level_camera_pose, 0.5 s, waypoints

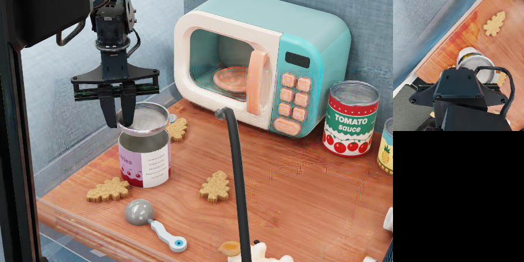R -93 404 620, 0 100 1, 98 0 18, 8. Camera 495, 0 57 82, 100 0 0
R477601405500600501598500518008

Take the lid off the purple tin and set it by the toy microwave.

R503600415500600501600500502000
